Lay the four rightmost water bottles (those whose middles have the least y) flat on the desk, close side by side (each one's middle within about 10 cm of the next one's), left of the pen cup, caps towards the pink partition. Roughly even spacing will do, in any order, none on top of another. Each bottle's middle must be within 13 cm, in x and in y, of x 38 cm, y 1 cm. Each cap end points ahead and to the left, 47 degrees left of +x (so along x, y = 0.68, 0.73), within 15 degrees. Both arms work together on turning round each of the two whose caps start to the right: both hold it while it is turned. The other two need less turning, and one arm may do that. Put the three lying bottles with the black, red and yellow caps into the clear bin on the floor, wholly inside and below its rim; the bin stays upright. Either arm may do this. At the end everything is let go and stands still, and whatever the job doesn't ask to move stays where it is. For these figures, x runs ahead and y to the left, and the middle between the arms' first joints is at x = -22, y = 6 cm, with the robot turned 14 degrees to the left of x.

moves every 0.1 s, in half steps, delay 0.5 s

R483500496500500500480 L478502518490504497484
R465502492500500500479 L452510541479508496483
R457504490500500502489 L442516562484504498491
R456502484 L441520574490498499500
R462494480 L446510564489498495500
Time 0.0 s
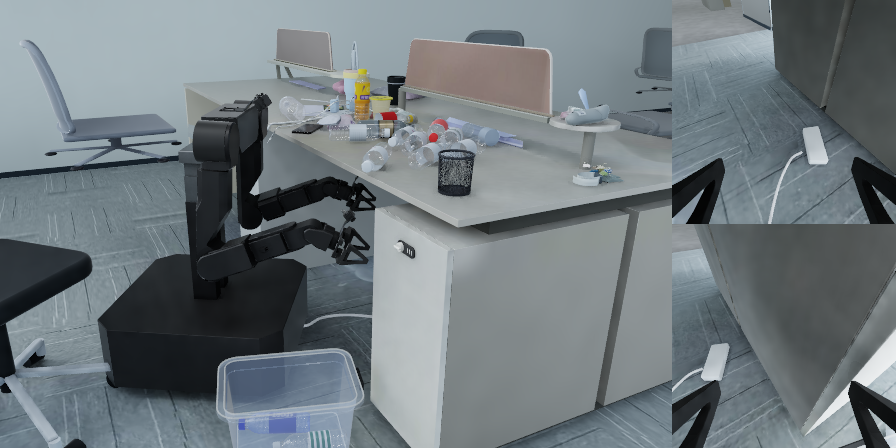C520 R525678648592538492491500400099e407688648 L537676762593535493492500400099e419687784

R458492480 L441510568491498495500
R468496485 L457514553
R468496485 L459506552500498498500
R466494485 L455494553493498493500
R456496482 L439504573494496497500
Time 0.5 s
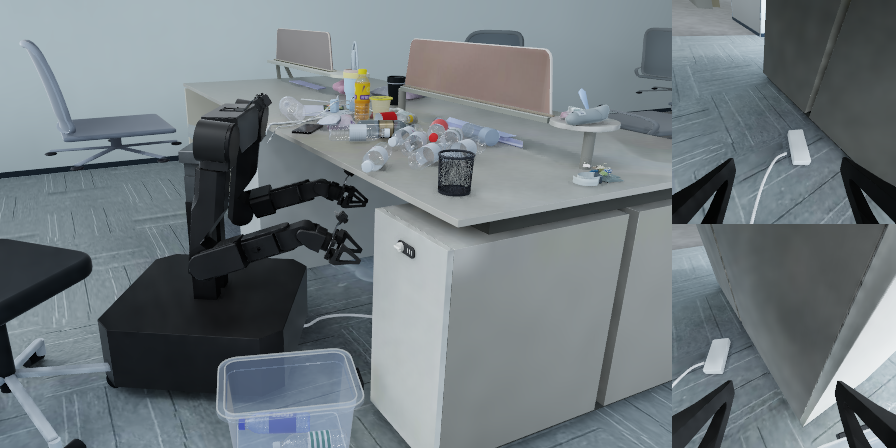C520 R518679648592539492491501400078e401687648 L527677770595527482487482403082e408684790

R468498485 L455508553
R472492485 L457506547500496500500
R468490485502498500500 L449500548495496494500
R458492482 L432512563496496496500
R470494483 L451514547
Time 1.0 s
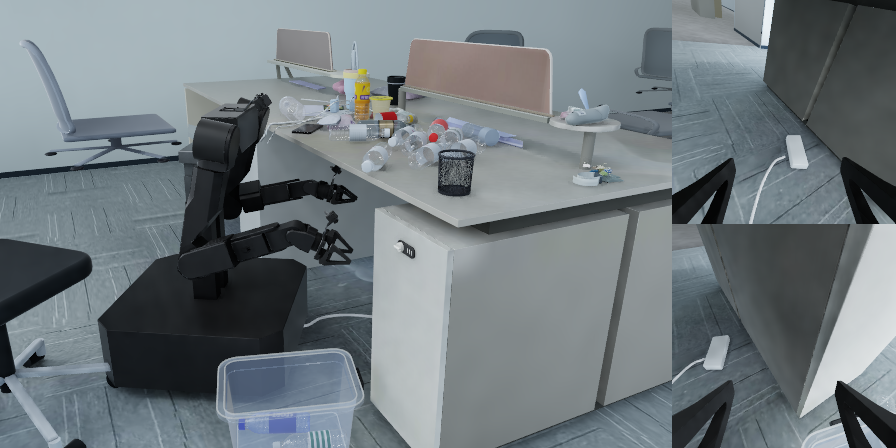C520 R511679646591540492491501400078e393685647 L516678782596520481487474404082e394678796

R478486486502496500500 L457510549500496500500
R480476484504492500500 L449502550495496494500
R473474475500494500500 L430510563496494498500
R480482480 L449518550498494504500
R482482486502494500500 L452512545500494502500
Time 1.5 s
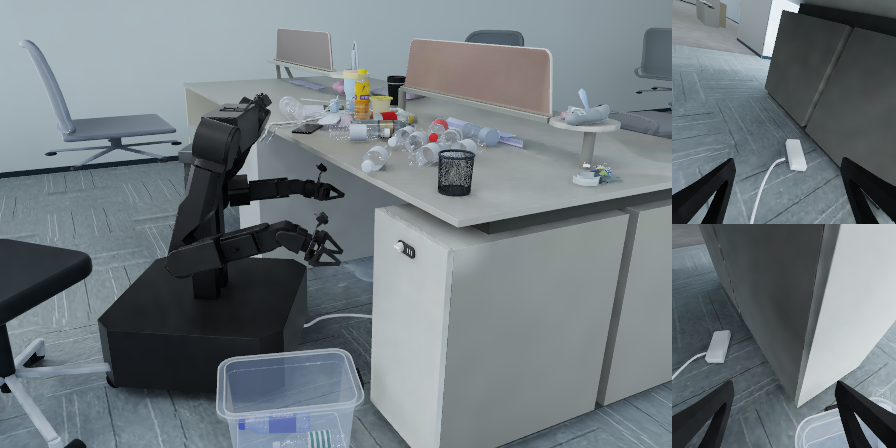C520 R504679644591540493491502400078e386683644 L505677791597514482487471405082e381670799

R482478486504492500500 L446502546497496494500
R479472476502492500500 L428512560498494496500
R484480486 L447522548500494504500
R493478487500494500500 L448518542498492502500
R497474488504492500500 L440504538496494496500
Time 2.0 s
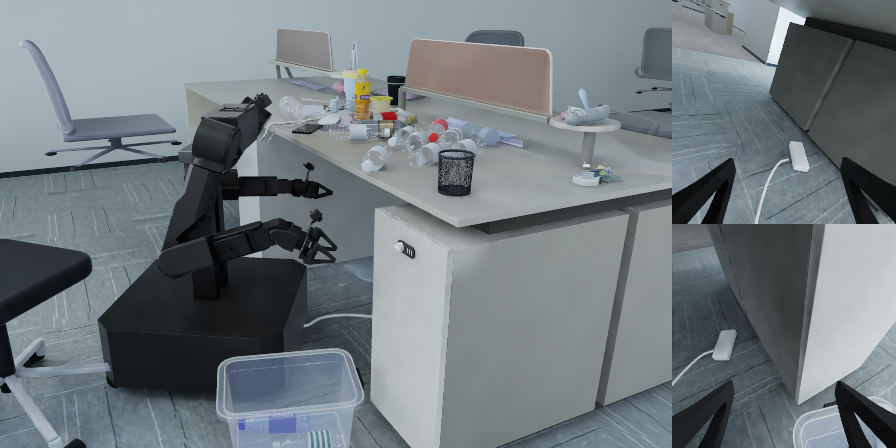C520 R501675643592540501498507400078e383680639 L495675799599506484487467407082e371663800

R500464482502490496500 L421514550496490498500
R501470486500494496500 L440522542498490502500
R503468488502494498500 L444516538498492502500
R505462491506490497500 L437502537498494496500
R506454483501490494500 L419502549498490498500
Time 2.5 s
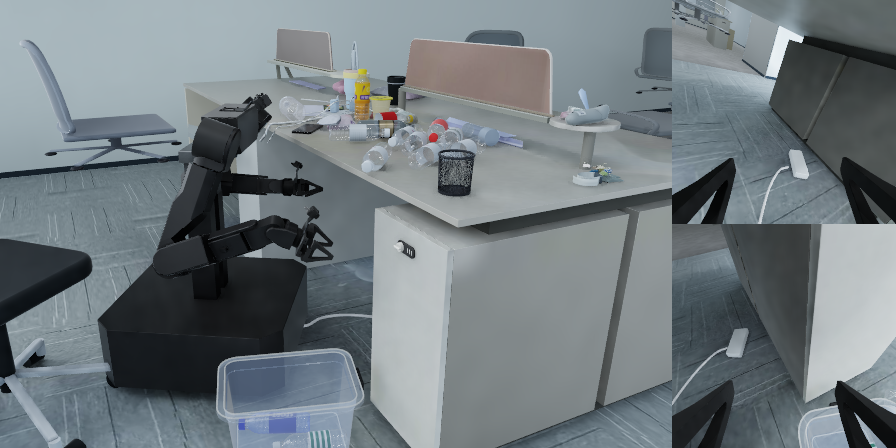C520 R499671640591541508504511401078e381677633 L483674807599498486486465407082e363656800

R505464485499494494500 L438512539498490502500
R503468490502494498500 L441506534500490500500
R505460493504490498500 L433494531501492494500
R509450487502490496500 L415498537504490498500
R507462489502494496500 L437510531504492504500
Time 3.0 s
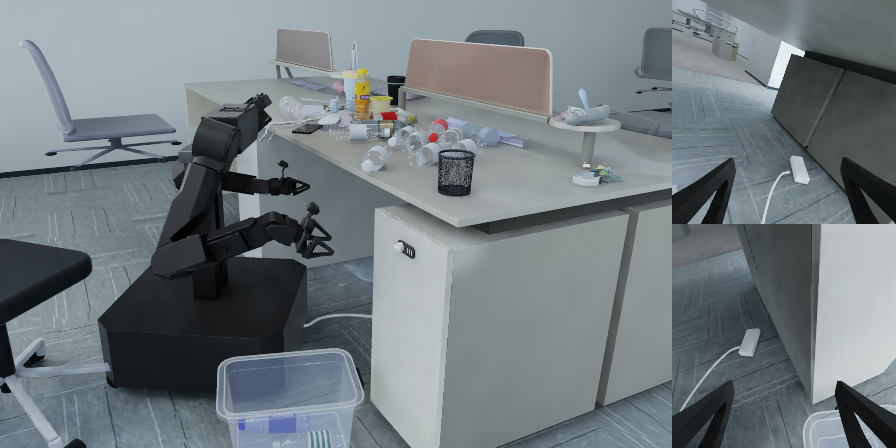C520 R499665638590539517512515402078e383674626 L469674814599492490488464408082e356649797

R505464491502494496500 L440502526502492502500
R504460496504490498500 L432492523502494496500
R507450489502490496500 L413492531502490500500
R505462489502494496500 L434504527500492504500
R503466492502494496500 L444486520506492501500
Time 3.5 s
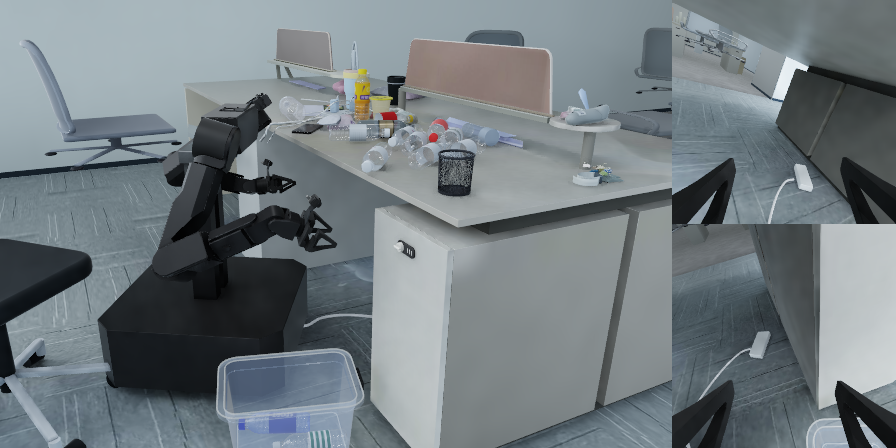C520 R500659637589538524518519403078e386672619 L456672820599487496491464407082e349643792

R502462496504492498500 L444466518510492497500
R505452489502492498500 L430454519512490497500
R505462489502494498500 L449472511508494501500
R503464492502494498500 L457468508510496499500
R502462496504492500500 L450454505512496497500
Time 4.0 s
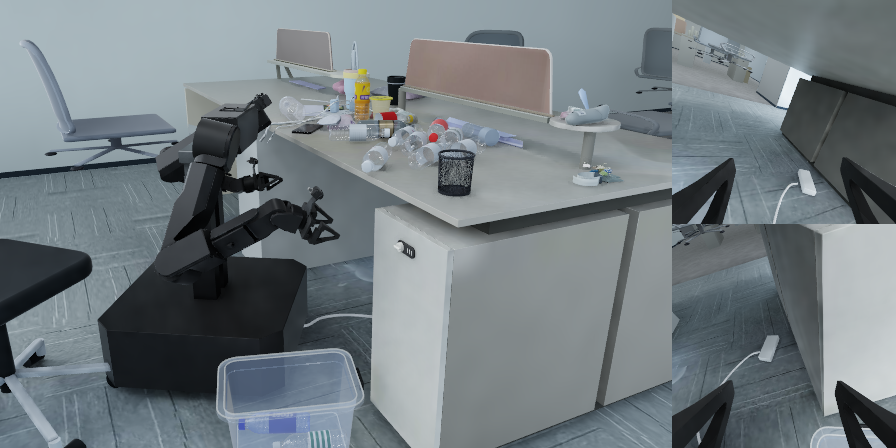C520 R501653637587536533525524406078e390670614 L444668823598480499492465407082e345637787

R505452491504492498500 L437444509514492499500
R503462492502496496500 L454462503510496501500
R501468492502496498500 L462460500510498499500
R500464496504494500500 L460446498514500497500
R501450494502492498500 L448436499516496496500
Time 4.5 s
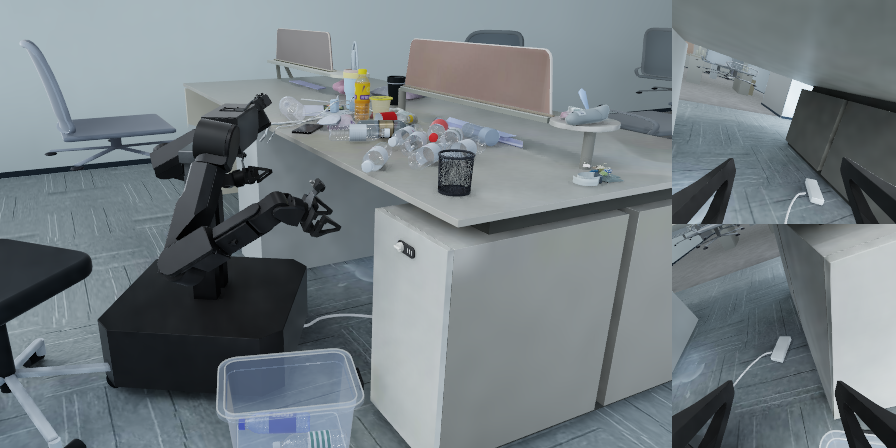C520 R501645637584535540531528409078e393668609 L432659826597474503496472404082e341632781

R501462494500494496500 L462456500512496501500
R499466494500496498500 L474454499514498499500e488462485
R498462498504494500500 L474438497518500496500e489460487
R500450496504492496500 L466424498520500498500
R500462496502494496500 L476448496514500501500
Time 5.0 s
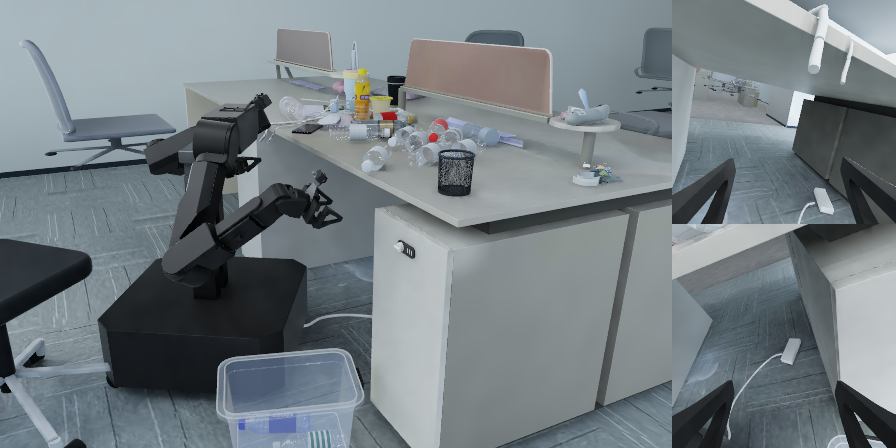C520 R502637637582533547537532413078e397665605 L421647827595469504498480402082e338626775

R498466496502496500500 L485450495516500500500
R496462498504494500500 L487434493520502496500
R498450498502492496500 L483418494524502496500
R498464498 L489444495516502498500
R494458499502494500500 L497430494523504494500
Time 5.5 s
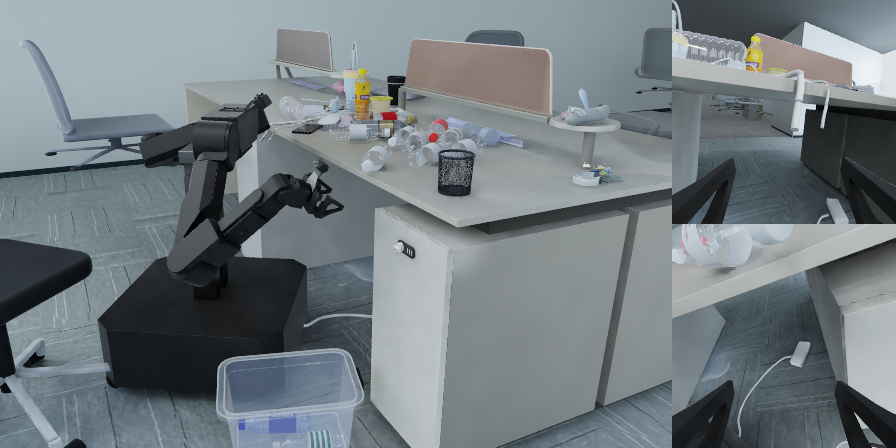C520 R502630637580531552541534416078e402662601 L414635827593464503500491400082e335619771

R490446503504490502500 L503402494531506489500
R490428501502490496500 L520388496539510486500
R488428503504490496500e518448456 L536394498539514488500
R483434508504490500500e510442457 L555402502539518488500
R481438506498490502500 L561406504539518488500e517514587
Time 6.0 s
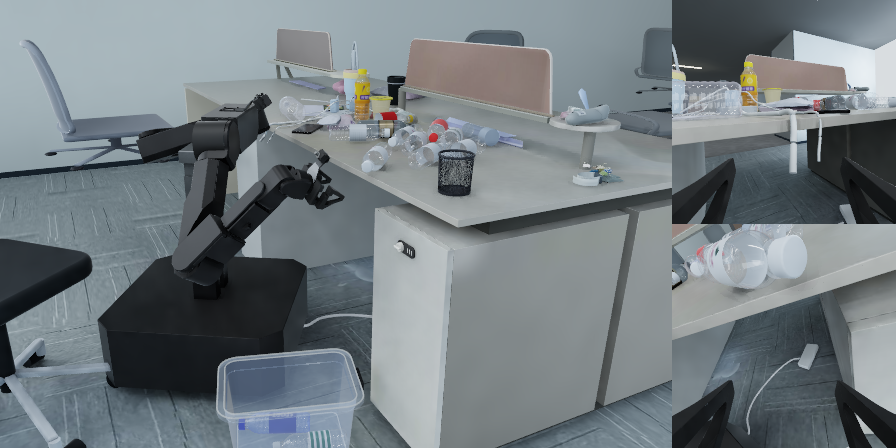C520 R501624638575531558545540420078e406658597 L412621827591458497499505400082e335616770

R479434512500488498500 L563406504539518486500e524518596
R479438512502488500500 L561404504538516480500
R477446510502490500500e501450470 L558422500530514483500
R479454508500492498500e493450471 L558436496525514487500
R481466506498494502500 L552446497521512490500e536516579
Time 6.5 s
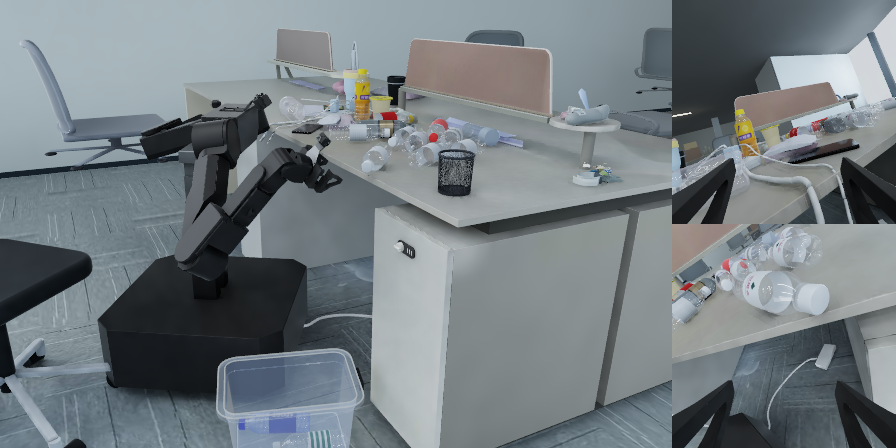C520 R499609639570529566550545426078e410649589 L419598829585452477494535407082e336615780

R486472505 L536462494516510494500e532520557
R486474505 L528466495513508489500
R484478506500496498500 L526474501509504493500
R484474506498494498500 L530474499509506493500
R486476503 L526478497510506495500
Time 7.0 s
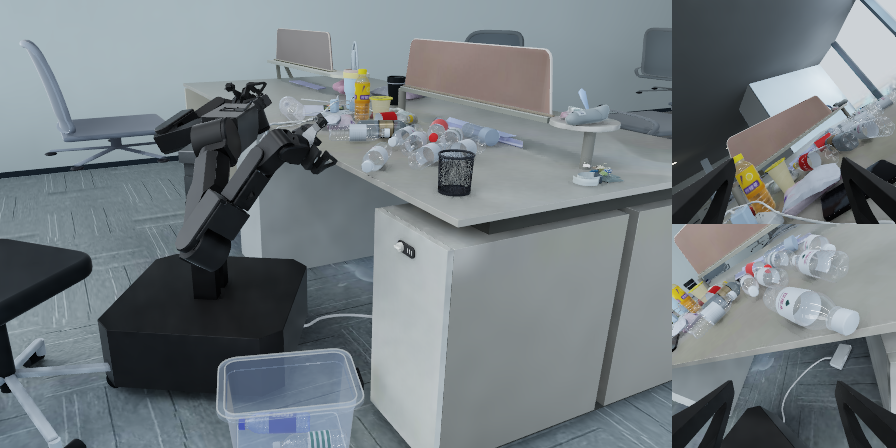C520 R495598641564527572554550432078e413640584 L434581831577452458492557419082e342615800

R488480503498498498500 L518482500508504495500
R490488503 L514484501506502495500e521516524
R490486503500496498500 L514486503506500497500e521518524
R488484505 L510484503505502493500
R490484503 L509482505506502495500
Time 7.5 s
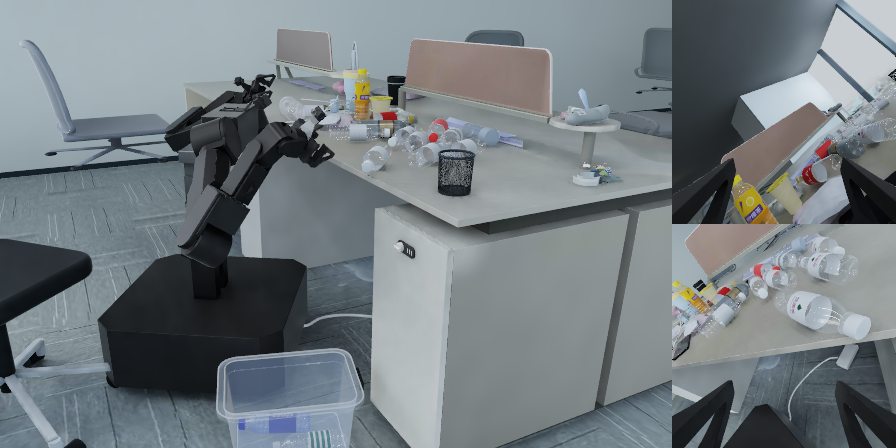C520 R493594641563527573556549434078e414638583 L441575830571451450490564424082e348617811

R490484501 L511484505506502495500
R490488503500498500500 L507486505
R492490503 L502492504
R494492501 L499494506
R494492501 L499494506
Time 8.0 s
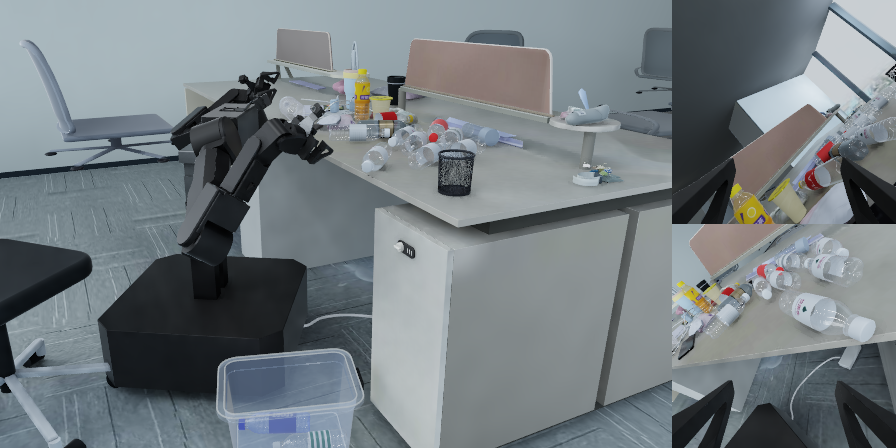C520 R493592642562527574556551435078e414636582 L444573830570452447490567426082e351619815

R494492501 L499494506
R494492501 L498494504
R496496500 L500496502
hold
hold
hold
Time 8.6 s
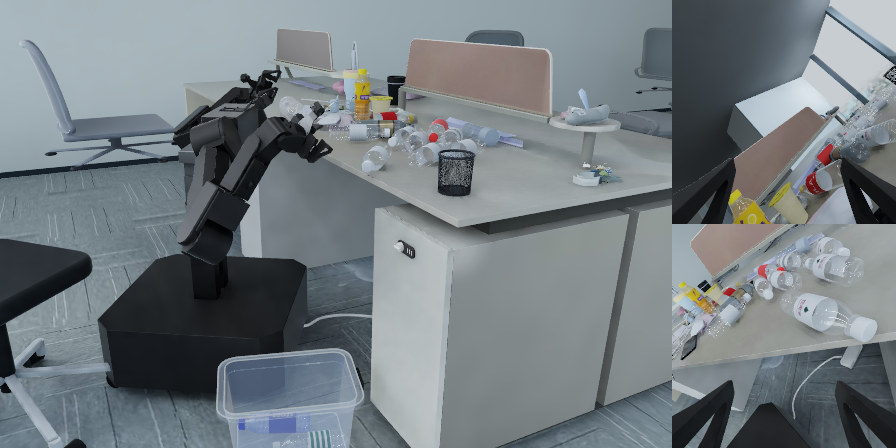C520 R492591642561527574556551435078e414635581 L445572830569452446490567427082e353619817

L506498499504500500500e503496506
L525488491512502501500e515484527
L552474477526508501500e536464553
L578466460540514500500e556444579
L599460442546520499500e578428593
L609462422552526497500e599422598
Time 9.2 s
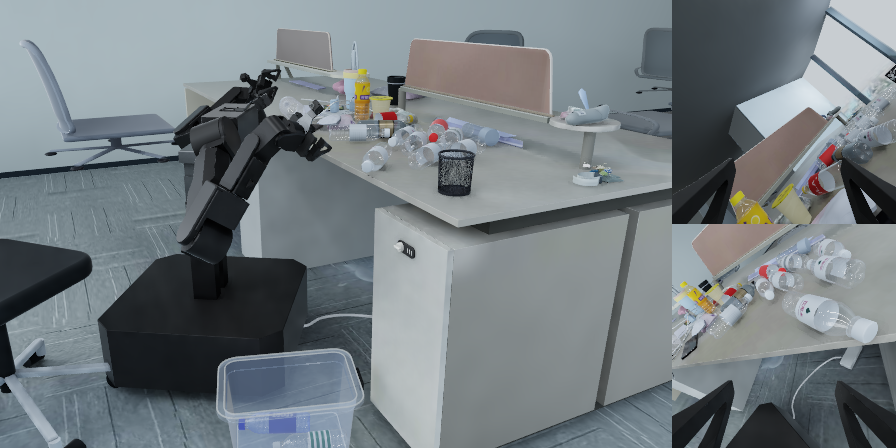C520 R492591642561526574557551435078e414635581 L445572830569452446491569428082e355617820

L613466404555532490500e620420596
L609474388555536486500e636422587
L600484375551540485500e648432573
L585494369546542481500e653444557
L571502372540542478500e649456541
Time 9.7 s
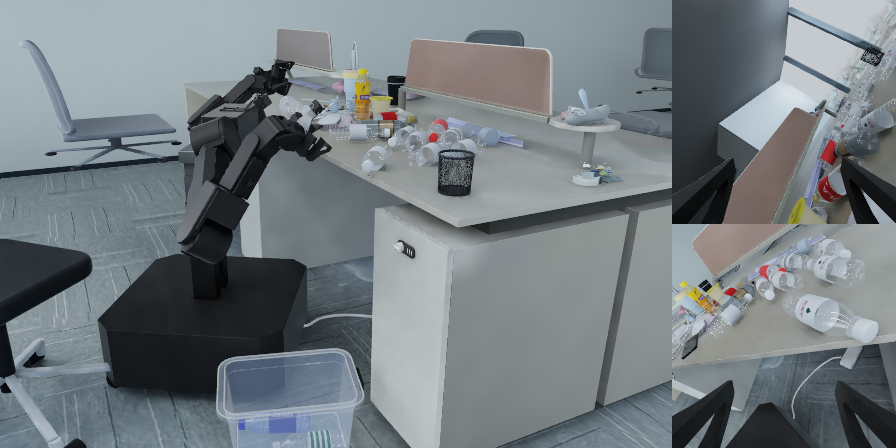C520 R492591642561526574557551435078e414635581 L464563822561471426490589456082e370608835

L554510382532538481500e635468526
L536514400524534483500e616480514
L520514422517528486500e587490505
L511514449509516493500e552494501
L501514474506508499500e518496500
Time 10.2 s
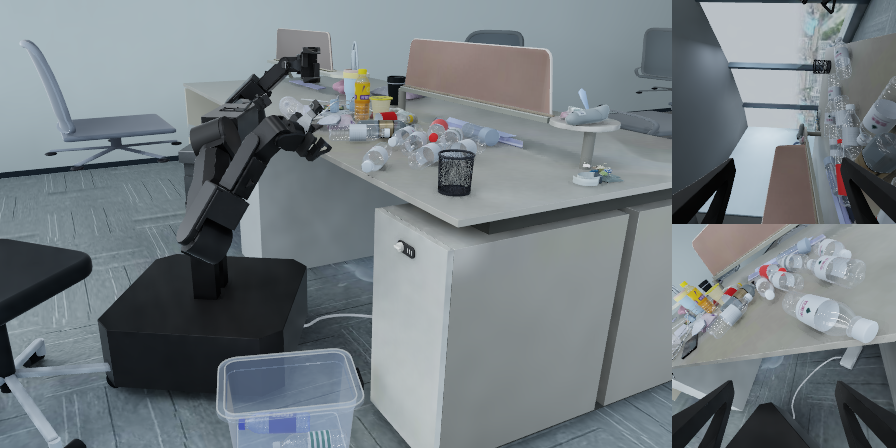C520 R492591642561526574557551435078e414635581 L488556796534498406504600500082e403594852

L495514488
L497512492
L499516492
L499516492
L499516492
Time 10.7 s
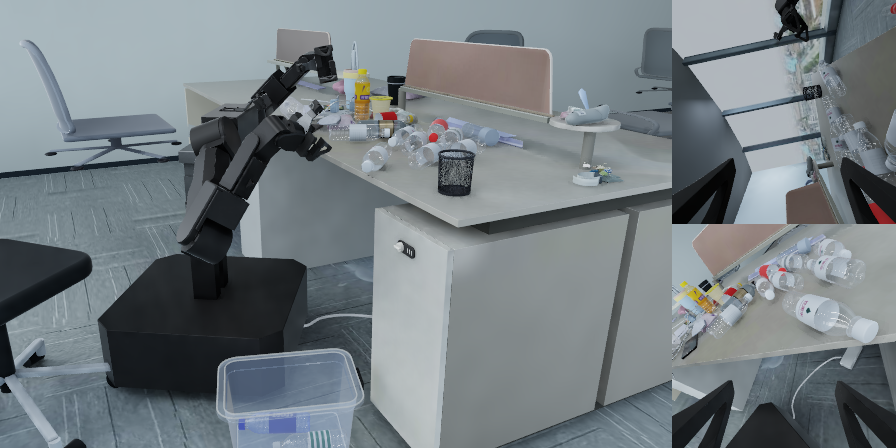C520 R492591642561526574557551435078e414635581 L494557781517507402517598510082e424591855

L499512492
L500508496
L500504498
hold
hold
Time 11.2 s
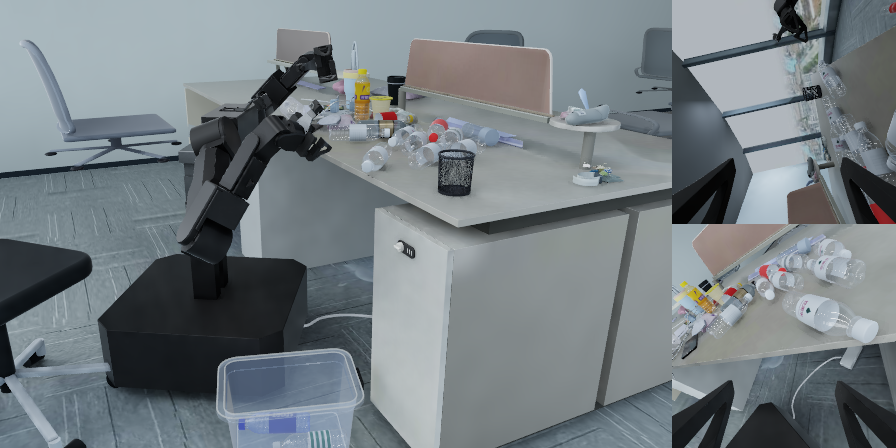C520 R492591642561526574557551435078e414635581 L494557780517508402517598511082e424591855

L502500502e500500500
L508498503500498498500e504500500
L521492508500496496500e512500499
L531488511499496494500e520496500
L542480516499494492500e528494499
L551474523499490490500e528488497
L553464527501488488500e528480497
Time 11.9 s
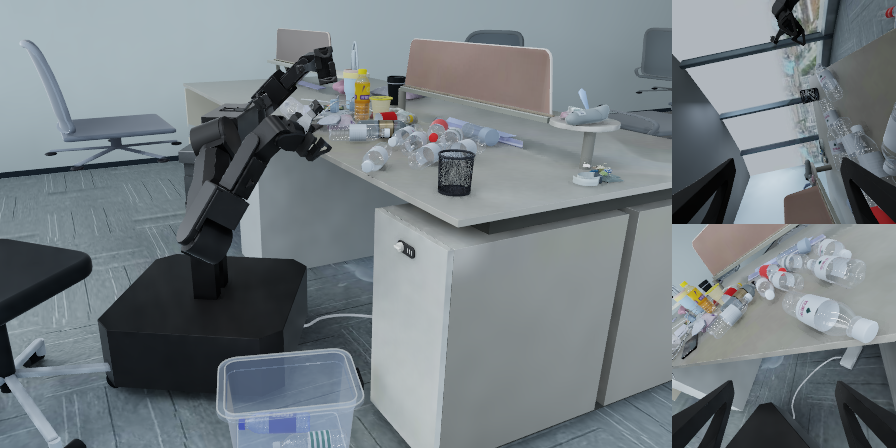C520 R492591642561526574557551435078e414635581 L494558780516509402516598512082e425590855

L555462527505488487500e526472495
L557460528507486487500e525464493
L557458530509484487500e519458492
L554458537509480487500e511454491
L548454541511478487500e503452490
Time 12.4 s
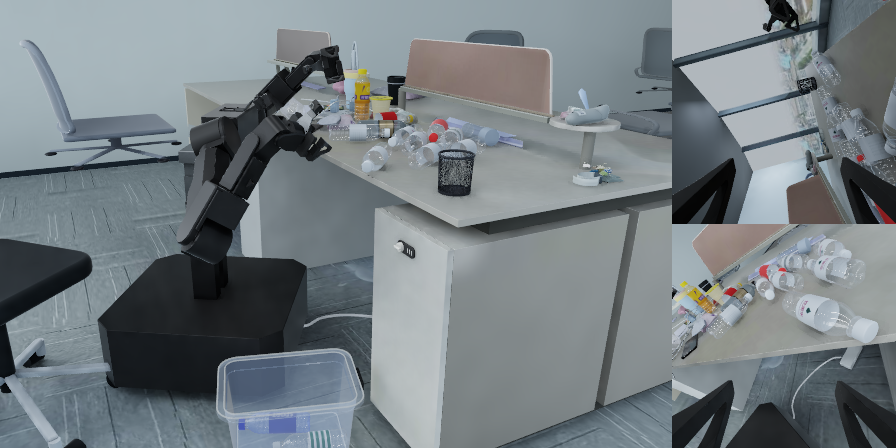C520 R492591642561526574557551435078e414635581 L503557782522512403522596516082e430588855

L541452546513478487500e497452490
L535452551513478487500e493452489
L528452553513476489500e485456489
L522456556509478491500e481464492
L513460551507482491500e481470492
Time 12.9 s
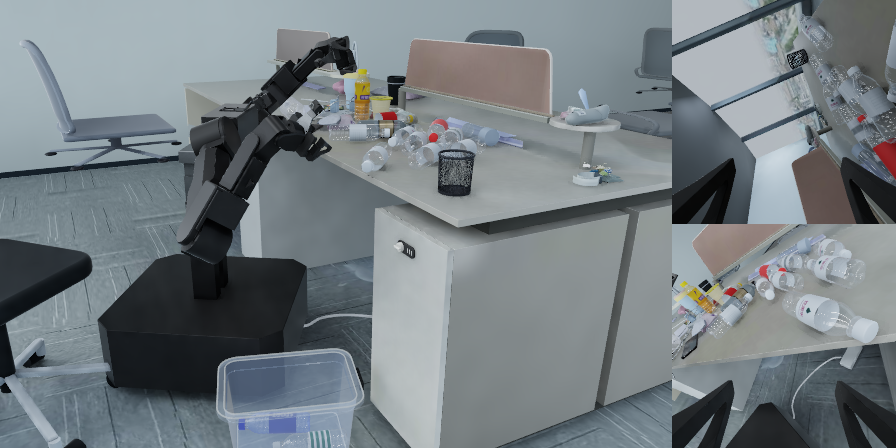C520 R492591642561526574557551435078e414635581 L516550787536519409530591530082e434579853

L510470543505484491500e483478494
L505476532501488494500e488488497
L502484520500494498500e494494499
L501486514
L501488514
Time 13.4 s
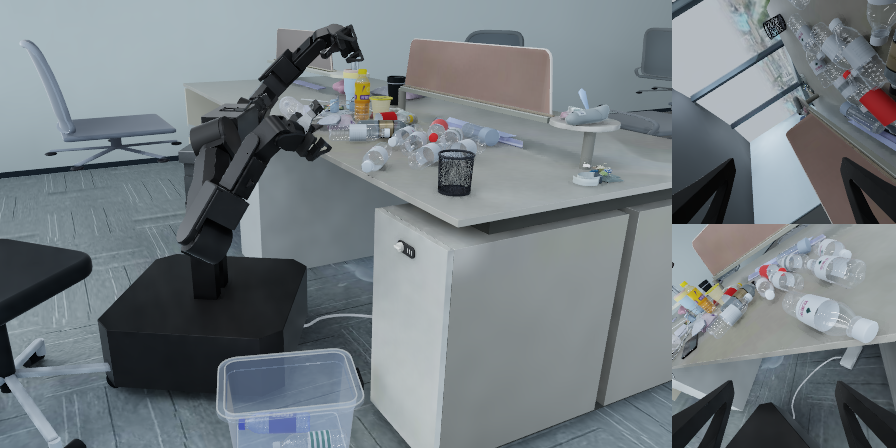C520 R492591642561526574557551435078e414635581 L522542797551526418531583546082e432571851

L501488512
L501488512
L501488512
L499490508
L498494504
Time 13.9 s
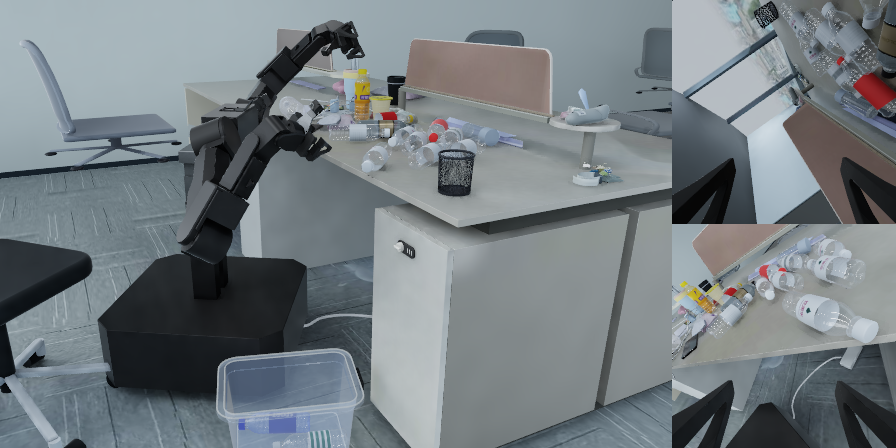C520 R492591642561526574557551435078e414635581 L522540799554526420531582548082e430568850

hold
hold
hold
hold
hold
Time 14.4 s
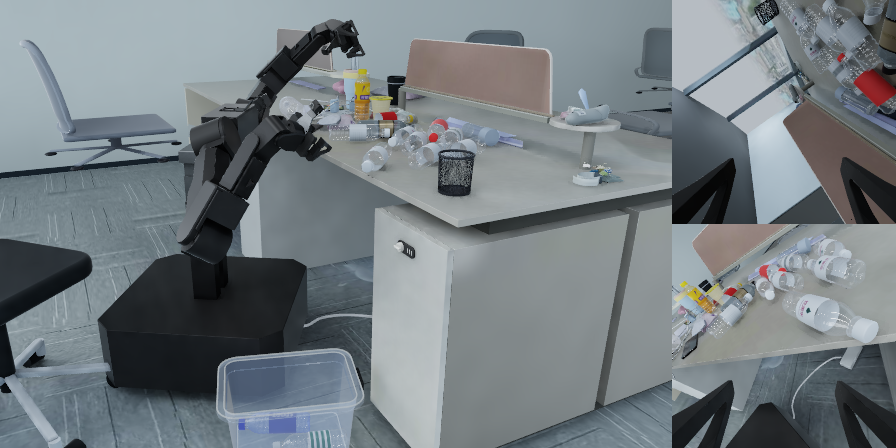C520 R492591642561526574557551435078e414635581 L522539800555525421531582548082e430568850

hold
L519520488507500505500
L540540474515502512500
L553556464520504518500
L544552475514504517500
L540552480512502517500
L546554477516502518500
L555568466522504522500
L553572464524502522500
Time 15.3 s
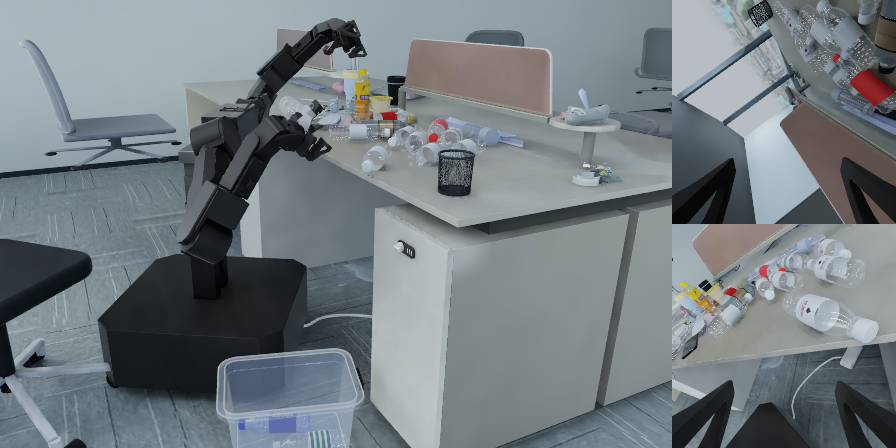C520 R492591642561526574557551435078e414635581 L527542796554534423528579554082e433563848

L547572471524500522500
L540564476520502522500
L540566474522502522500
L542570476524500522500
L534564478520500520500
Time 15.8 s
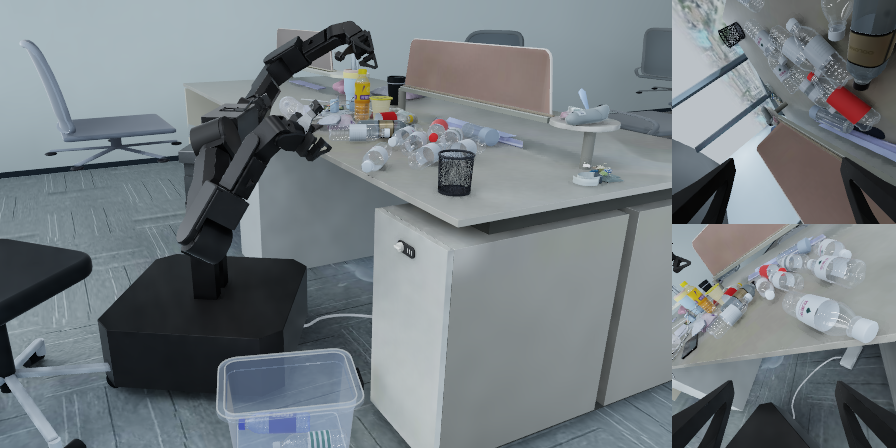C520 R492591642561526574557551435078e414635581 L537553790547552428519573566082e442553841

L530566477524500520500
L530572481528498521500
L524560481520500518500
L520564482522502518500
L519566490526500519500
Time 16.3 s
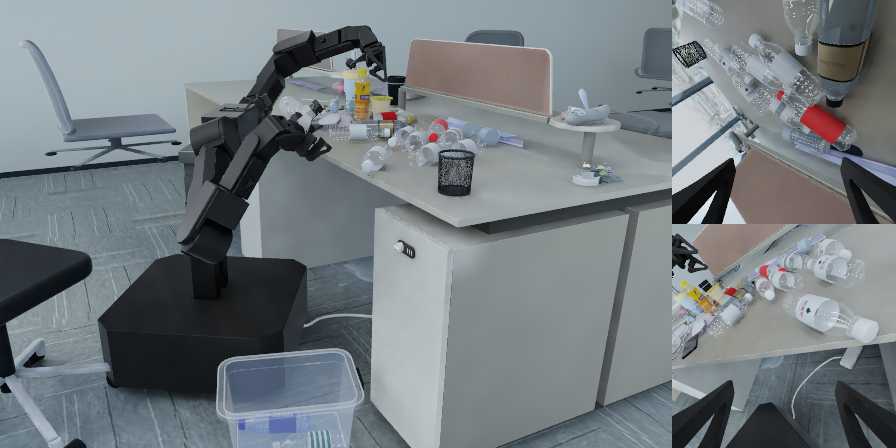C520 R492591642561526574557551435078e414635581 L545566783536572440510561579082e452543831

L517560490520498518500
L512554485518500516500
L510548495518500516500
L512554497520500516500e537488452
L509544491513500513500e530488459
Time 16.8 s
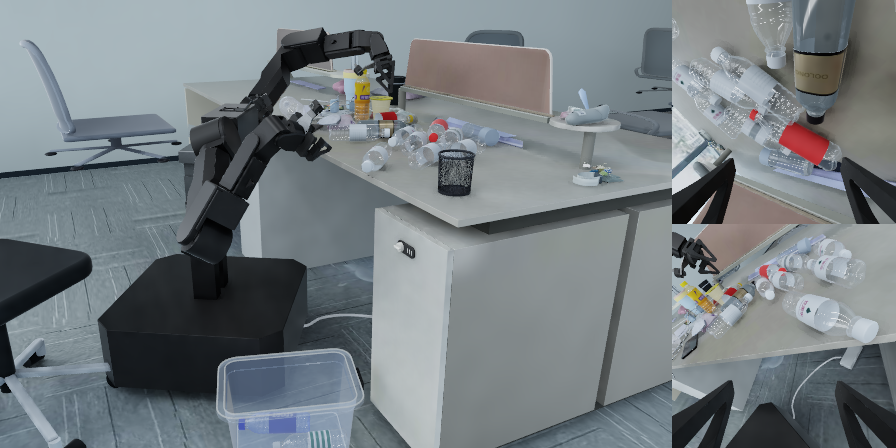C520 R492591642561526574557551435078e414635581 L550577781527587458502543590082e461537821

L504536496511500511500
L504532498509500511500
L504538498509500513500
L506538495509500511500
L504534498509500511500
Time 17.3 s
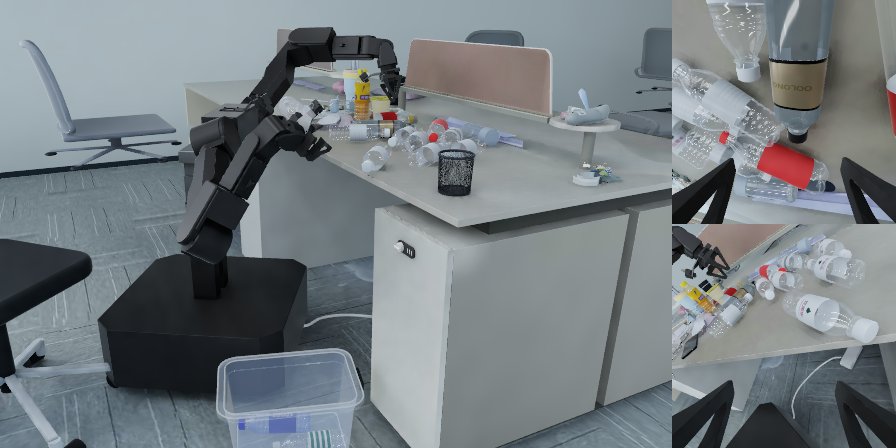C520 R492591642561526574557551435078e414635581 L553586778518595474499527596082e468534812

L502534500509500511500e521496468
L504532498509500509500e521496468
L502524498505500508500
L502514498
L500516500
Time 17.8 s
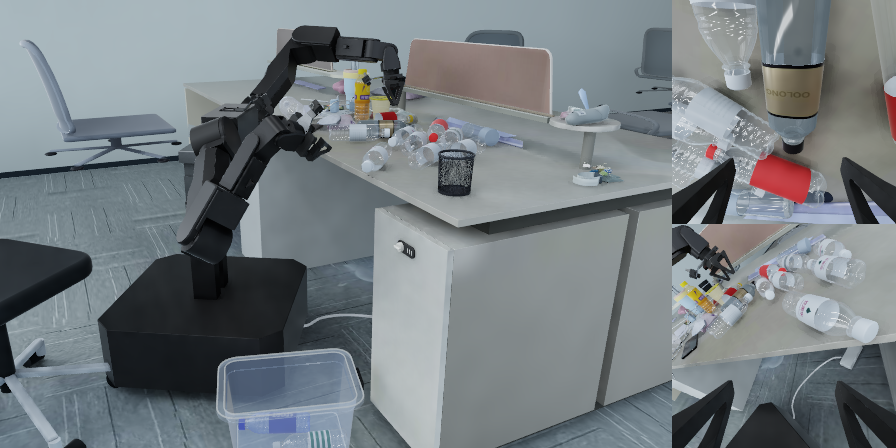C520 R491591642561526574557551435078e414635581 L553589778512597480497520598082e471532806

L500518498
L500520498
L500516500
L498508500
hold
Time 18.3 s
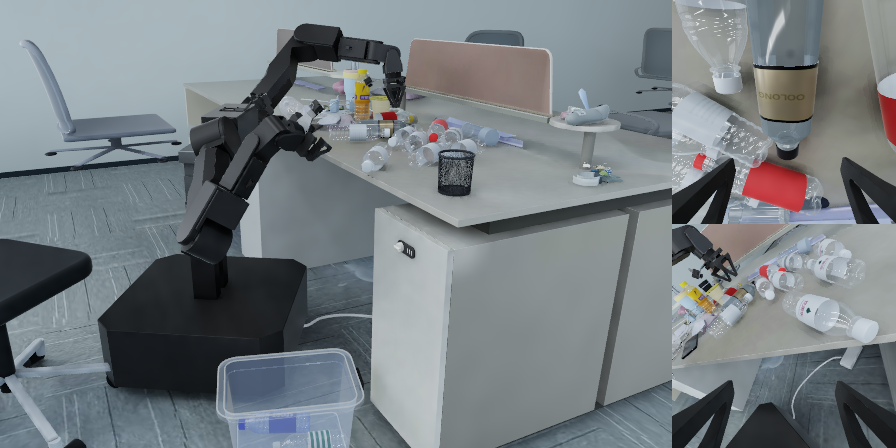C520 R491591642561526574557551435078e414635581 L554591778510598485497515599082e473531802

hold
hold
L497530492504498502507
L497558486508498503507
L488564483509502509500
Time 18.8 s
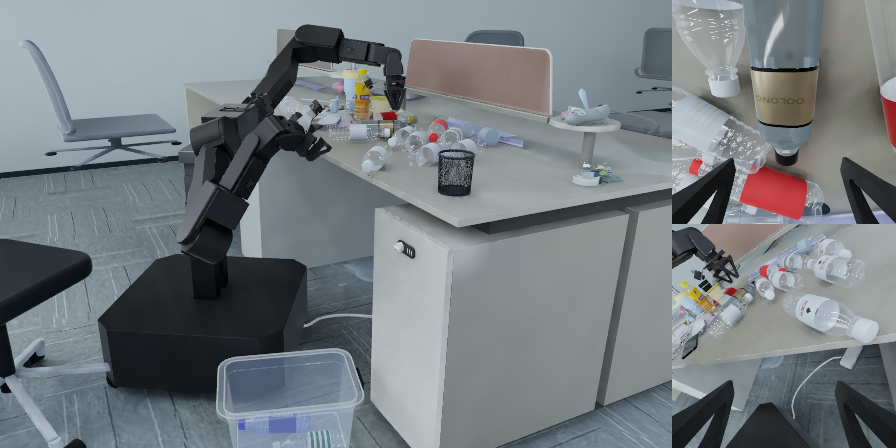C520 R491591642561526574557551435078e414635581 L554593778509599485497515599082e474532801

L486564481507504511500
L493548487505502506500
L493544491505502506500
L491532491503502506500
L491528493502502504500
L493526493
L491528493503504506500
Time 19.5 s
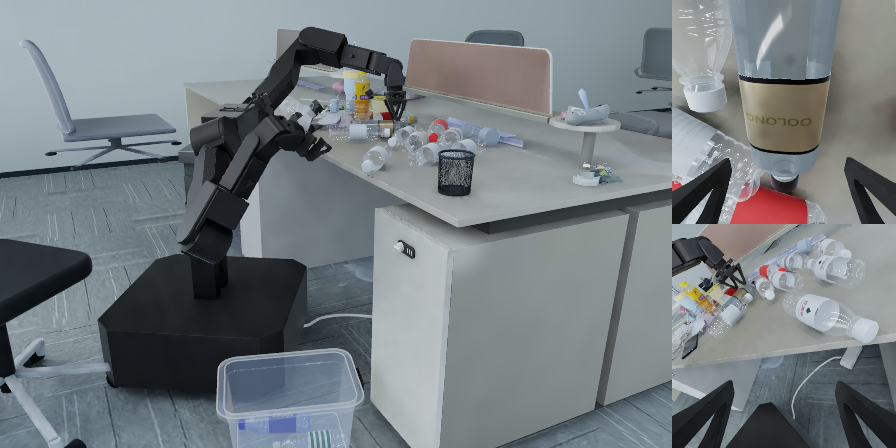C520 R491591642561526574557551435078e414635581 L554603776508599489495511599088e478534800

L491528493503502506500e511502487
L493524495
L493522495504504504500
L493522493504504504500
L493520493
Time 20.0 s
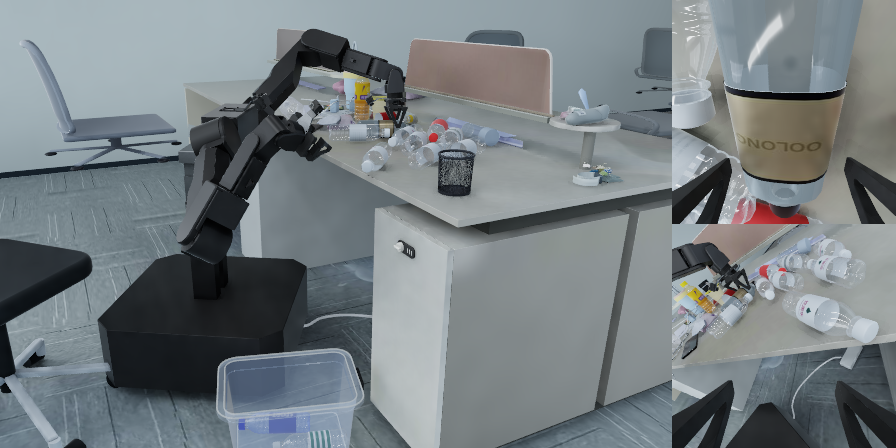C520 R491591642561526574557551435078e414635581 L554609776506599490495510599088e480535800

L491514493
L493508495
L493506495
L494506497
L494506497
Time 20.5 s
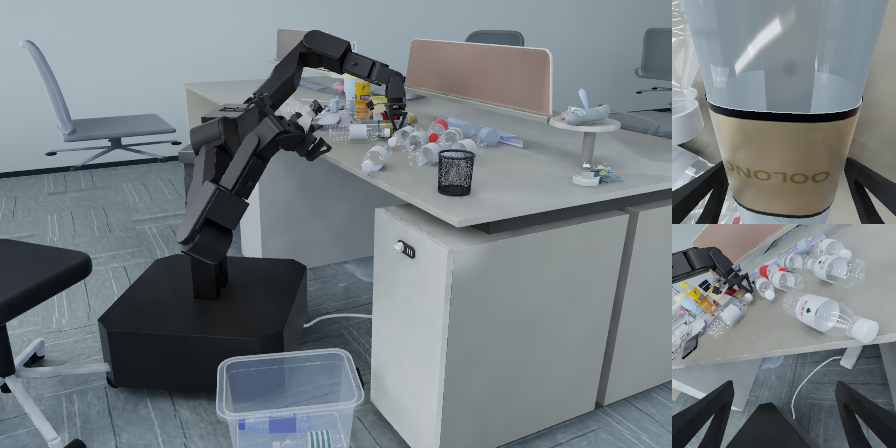C520 R491591642561526574557551435078e414635581 L554613775505599491494510599088e481536799

L496506496
L498502498
hold
L500502500500500500460
L500502500500500500460
L500502500500500500471
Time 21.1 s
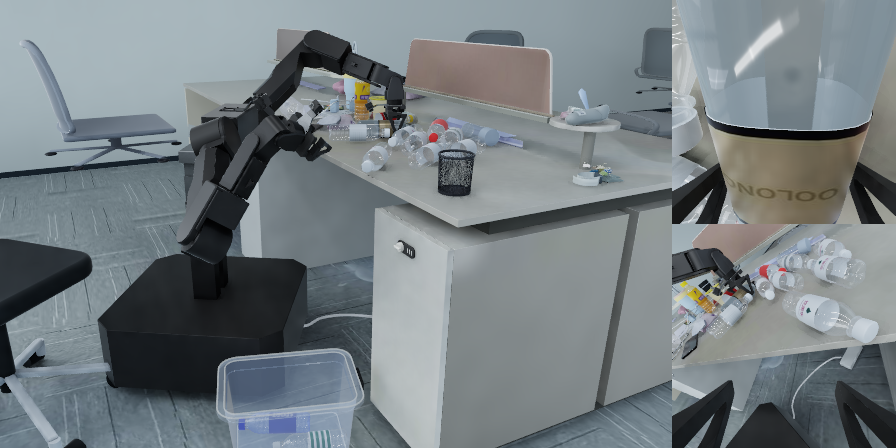C520 R491591642561526574557551435078e414635581 L553613775504600491495509599088e481536798

L500502500500500500491
L500502500500500500492
L500502500500500502492
L500502500500500502492
hold
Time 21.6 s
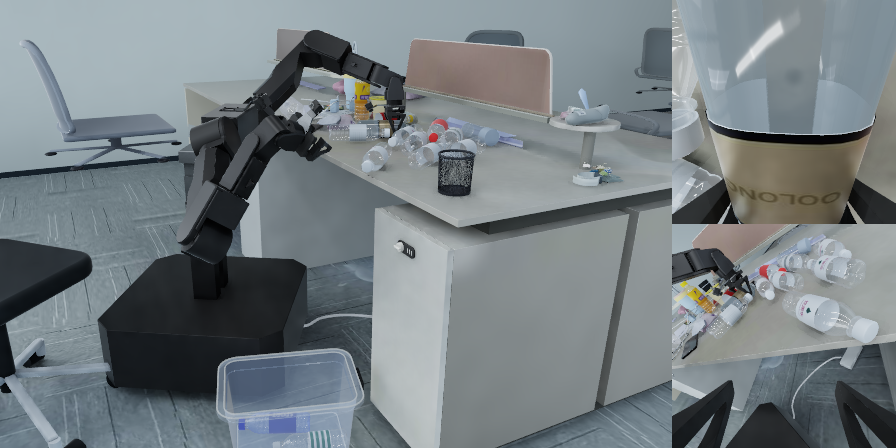C520 R491591642561526574557551435078e414635581 L553614775504600491495509600056e481536798

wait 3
R510504501498500496500 L500470504
R520508502498502496500 L501442508500500498490
R530514499500504496500 L507414509499498492490
R522510500 L513422511499498488490
R518506498502502500500 L510410497494500481490
R522504496 L499412486490502483490
R524506496502504498500 L492396477486504481490
R519504494 L494418481488504485490
R516504496 L489430469484506486490
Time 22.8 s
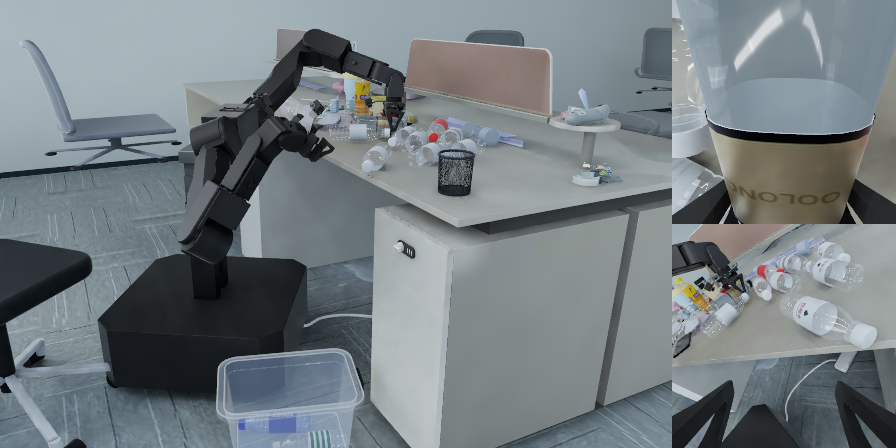C520 R494592643562527573558546433078e415634581 L552607775500600491495509599055e480534797

R518504498 L486434457480508484490
R520504498 L478418446476510480490e450474517
R518502496502500500500 L475422436476512478490e451476517
R516502496 L475438432478512480490
R516502496 L470454425476514484490
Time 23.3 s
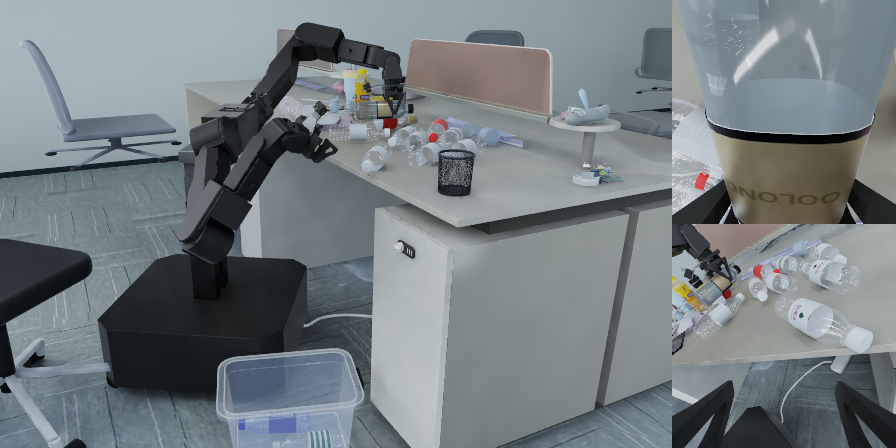C520 R496593643564527572558545432078e416634581 L552595772507599486498514599055e473529798

R514504499 L471462429476514484490
R514502499 L471462429474512485490
R514502499502502500500 L471464429476514484490
R512502499 L468470427478514484490
R510502501502500500500 L466478425476514484490
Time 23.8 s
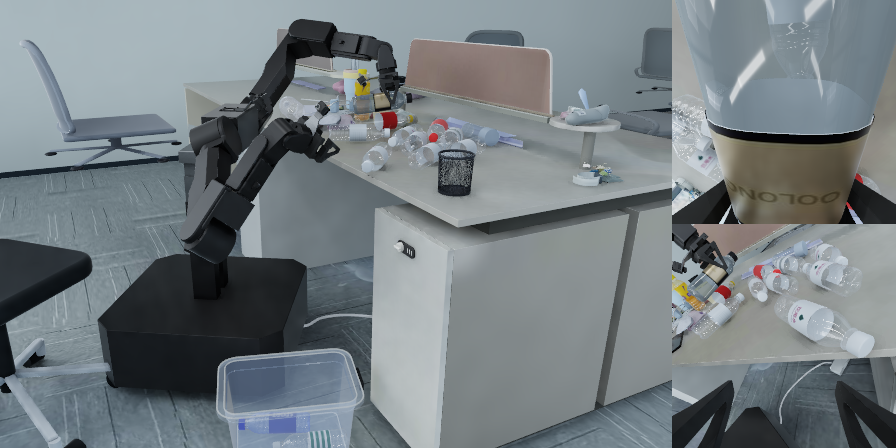C520 R497593644563527573559544432078e417634581 L548585756518593468509531595055e468527800

R508500501 L464482427476514486490
R508500503500498502500 L463490429477514488490
R506500503 L465496429477514488490
R506502503 L461494430477514488490
R504504504502500504500 L461490430477512488490
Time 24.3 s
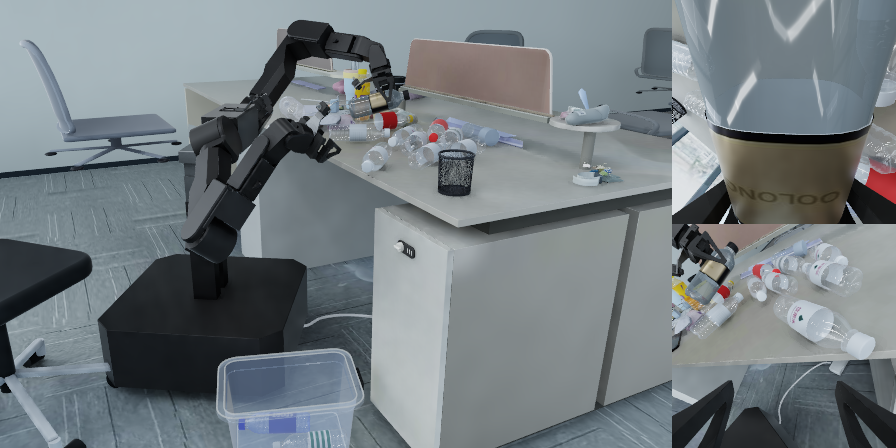C520 R498593645563528572559543432078e418633581 L544582738525583450522545586055e467528803

R503504506500498504500 L459490430477512488490
R503502506 L457492430477514490490
R503502506500496504500 L453494430477514490490
R501504508500496504500 L452492428477512490490
R501504508500496504500 L448492427477514490490
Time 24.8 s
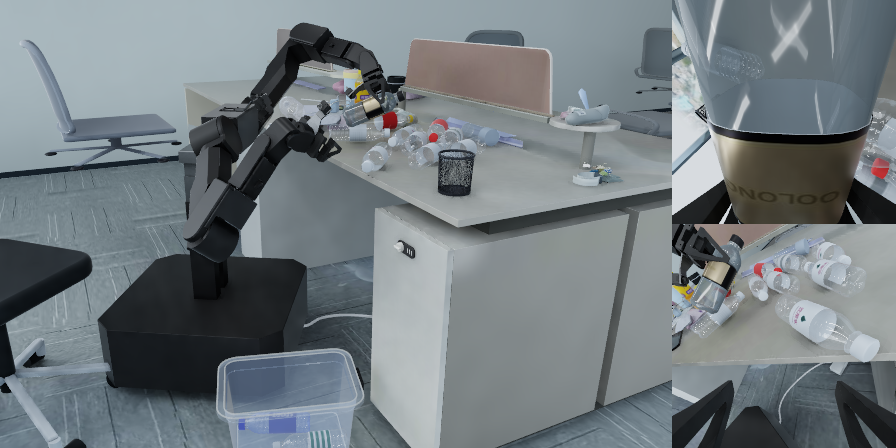C520 R498593645563528573559544432078e419633580 L539582721529569434535557574055e470530805

R499506508501496506500 L446492425479514488490
R497506510501494508500 L444494427479512490490
R495504511499494506500 L442494428479512490490
R499502506 L459494452487510493490
R495502507500496504500 L457498454487510493490
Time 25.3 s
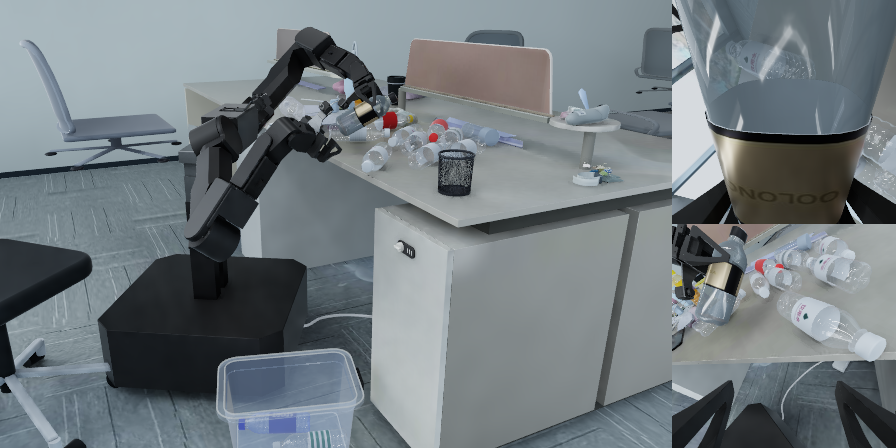C520 R498594647561530574560545433078e420632580 L532582704529551419546567558055e475534804

R491504509501494508500 L458488446479508490490
R489502511499494508500 L443498432479514490490
R493500509498496504500 L453500453489512493490
R489500511498494504500 L457502456489510493490
R483502514499490508500 L458494448481506490490
